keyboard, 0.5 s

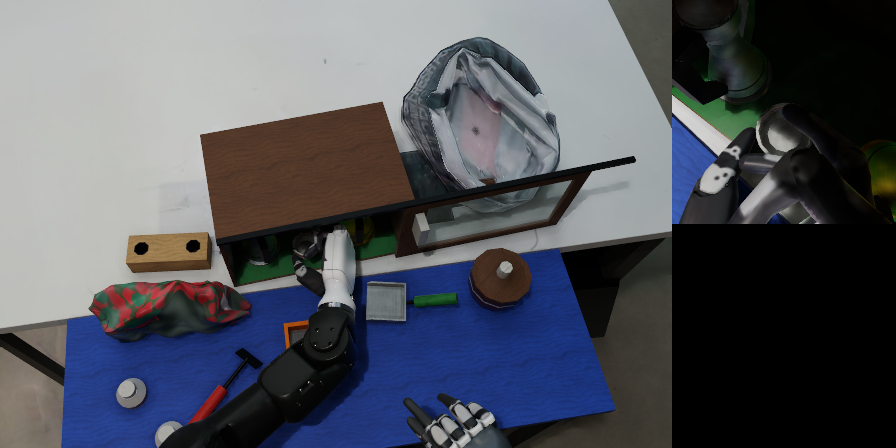R 93 798 152, -94 18 28, -15 -98 11, 59, tips -75 78 153, -81 151 162, -83 101 130, -110 121 131, -97 103 84. L -47 920 441, -47 78 41, 65 0 76, 46, tips 66 90 156, 70 155 161, 74 111 130, 101 133 132, 88 112 84. Camera 957, 0 89 46, 100 0 0

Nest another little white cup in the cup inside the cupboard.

R> z4 L> d1 r8 s2 z17 thumb 0 -4 1 index 0 5 0
